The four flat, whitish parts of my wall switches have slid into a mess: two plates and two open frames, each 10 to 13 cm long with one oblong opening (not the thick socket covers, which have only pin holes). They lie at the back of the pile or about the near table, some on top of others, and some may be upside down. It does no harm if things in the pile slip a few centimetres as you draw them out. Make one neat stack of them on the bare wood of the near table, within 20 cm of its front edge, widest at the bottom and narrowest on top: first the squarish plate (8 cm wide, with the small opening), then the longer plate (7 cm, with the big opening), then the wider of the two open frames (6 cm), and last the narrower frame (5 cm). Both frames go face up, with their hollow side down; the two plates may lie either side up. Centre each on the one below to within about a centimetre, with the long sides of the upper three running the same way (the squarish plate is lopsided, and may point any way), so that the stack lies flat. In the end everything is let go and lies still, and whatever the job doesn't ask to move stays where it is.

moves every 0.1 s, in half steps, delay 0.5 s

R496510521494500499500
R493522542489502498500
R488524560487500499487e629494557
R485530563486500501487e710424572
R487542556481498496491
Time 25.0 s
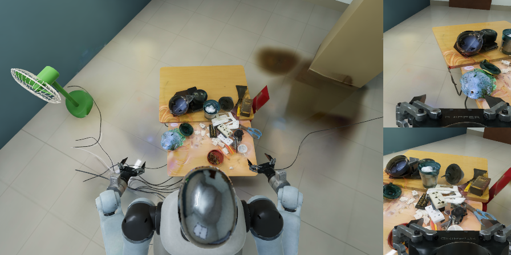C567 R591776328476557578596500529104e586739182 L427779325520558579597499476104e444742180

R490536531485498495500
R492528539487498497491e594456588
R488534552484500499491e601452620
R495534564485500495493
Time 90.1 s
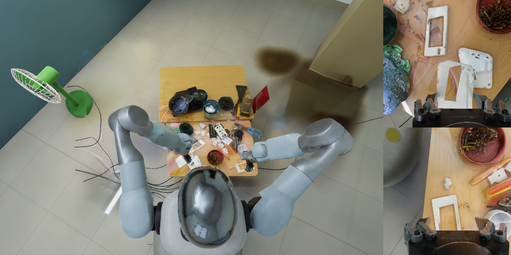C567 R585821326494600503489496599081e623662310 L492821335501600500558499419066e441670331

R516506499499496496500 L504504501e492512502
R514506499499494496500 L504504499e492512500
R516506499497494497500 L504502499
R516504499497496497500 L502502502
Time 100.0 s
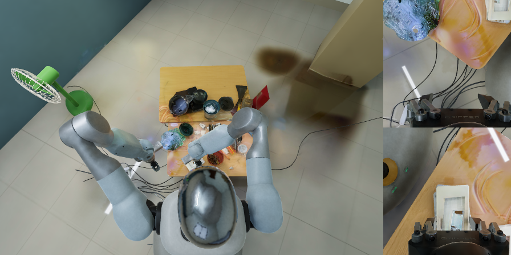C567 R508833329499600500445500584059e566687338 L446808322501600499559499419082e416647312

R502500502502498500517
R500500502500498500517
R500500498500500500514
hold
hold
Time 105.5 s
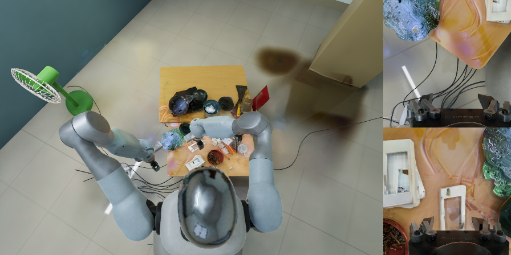C567 R512835361500600500446500584069e574698337 L446808322501600499559499419082e416647312

R498500498500500500477
R498500498500500500491
R498500498500500500491
R498500498500500500491
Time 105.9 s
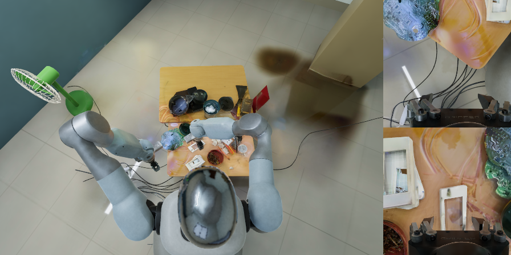C567 R512837361500600500447500585064e575701336 L446808322501600499559499419082e416647312

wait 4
R500476500
R500452500
R492420481
R487404458
R483432446500496502490e530468498
R486468454e520492496
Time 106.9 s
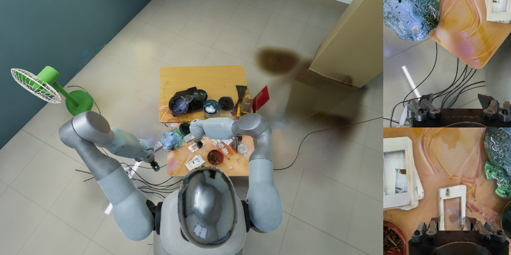C567 R511837361500600500447500585046e575700336 L446808322501600499559499419082e416647312

R491488457
R492490471498498500490
R494490481
R497490486
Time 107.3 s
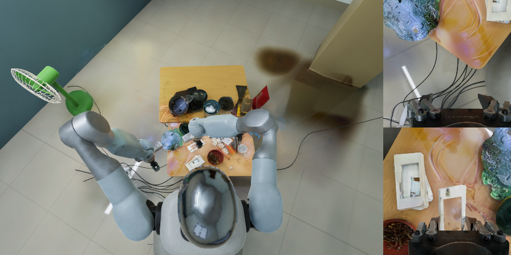C567 R510822356500600501447500585046e579692336 L446808322501600499559499419082e416647312

R497492486
R498494490
R498494490e492484502
R496494493e488480502
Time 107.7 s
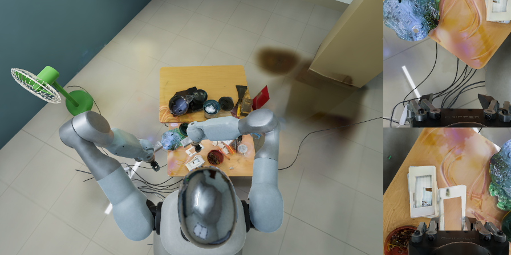C567 R508819349500600500446500584045e581691336 L446808322501600499559499419082e416647312

R499494494
R501496494
hold
hold
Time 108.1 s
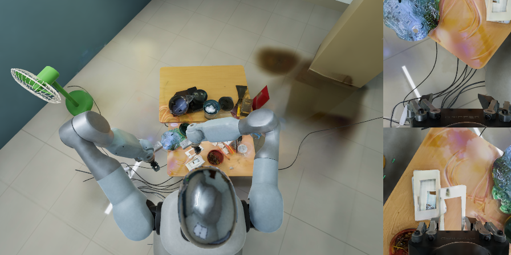C567 R507818346500600499446500584045e581690336 L446808322501600499559499419082e416647312

hold
hold
hold
hold
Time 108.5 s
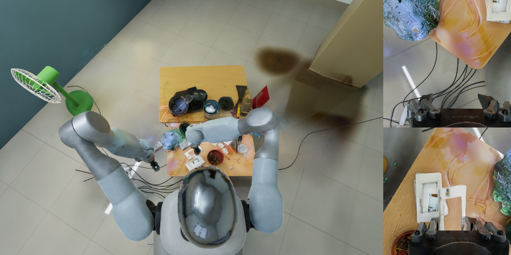C567 R507817344500600499446500584045e580688336 L446808322501600499559499419082e416647312

R504512479
R505522458
R506534441
R503532448
R503528458e469490507
R503522467e468488505
R505516476
R503508485
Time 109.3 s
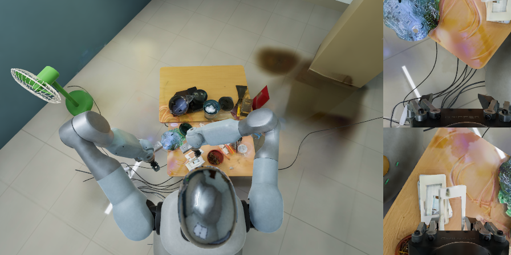C567 R507820340500600500446499584045e580689336 L446808322501600499559499419082e416647312

R498512492
R499516496e478498503
R499518496e474496503
R500512502
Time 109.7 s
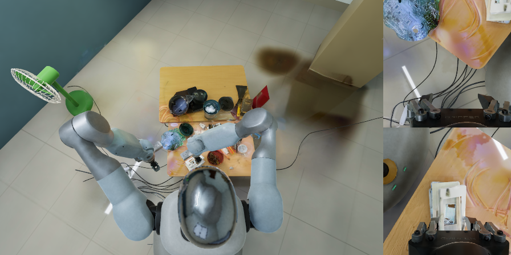C567 R508825332500600500446500584045e576689337 L446808322501600499559499419082e416647312

R500512502
R498514498
R497514497
R498510498e482498502
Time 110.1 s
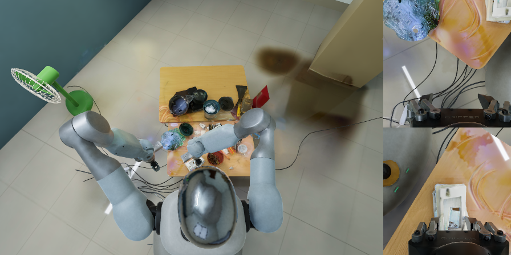C567 R508828330500600499446500584045e575690337 L446808322501600499559499419082e416647312

R498504500e484494501
R499500504
hold
hold
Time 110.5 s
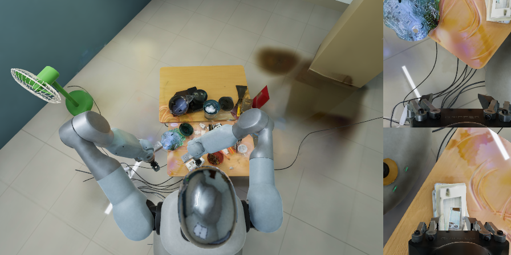C567 R508830330500600500446500584045e573690337 L446808322501600499559499419082e416647312

R500500500502500498517
R500500500502500498517
R498500498500498500514
hold
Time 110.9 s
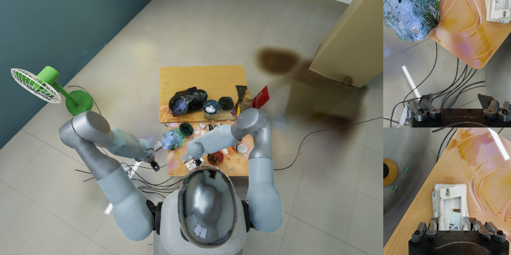C567 R508831330500600500446500584045e571690338 L446808322501600499559499419082e416647312

hold
hold
hold
hold
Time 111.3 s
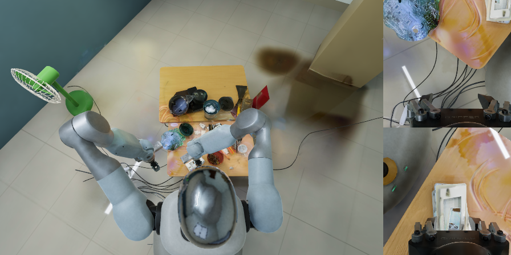C567 R508831330501600500446500584060e571689338 L446808322501600499559499419082e416647312

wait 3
R500482500
R500464500
R510438500
R524422499
R545424501
R559434498
R569442496e550418475
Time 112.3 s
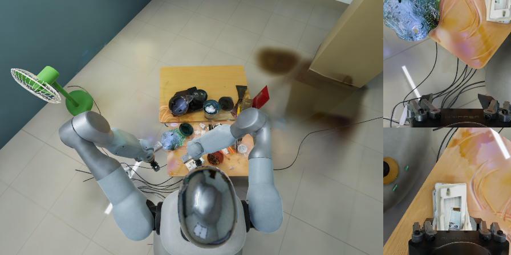C567 R508829330501600500445500584062e571687337 L446808322501600499559499419082e416647312

R569442496e545414470
R543464499
R516488497
R499500494
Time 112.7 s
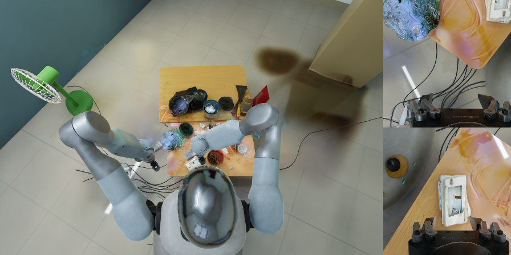C567 R515815331501600501446500584062e579675335 L446808322501600499559499419082e416647312

hold
hold
hold
hold
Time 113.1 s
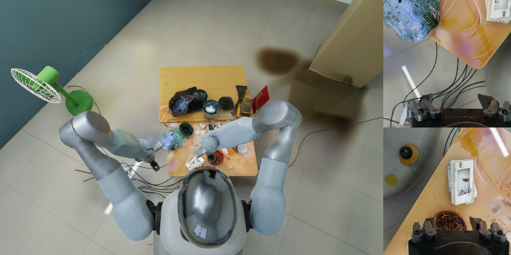C567 R526806331501600501446500584062e587663331 L446808322501600499559499419082e416647312

hold
hold
hold
hold
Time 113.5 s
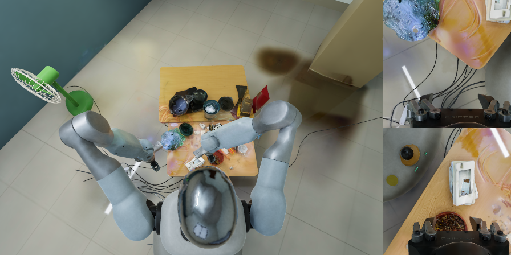C567 R526806331501600500445500584062e587663331 L446808322501600499559499419082e416647312

hold
hold
hold
hold
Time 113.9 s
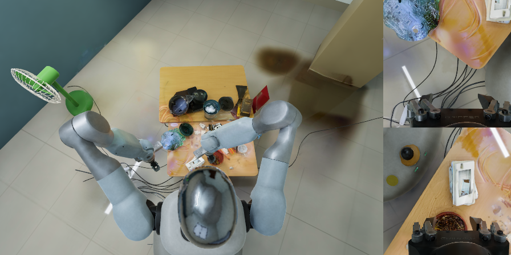C567 R526806331501600500445500584062e587663331 L446808322501600499559499419082e416647312

done
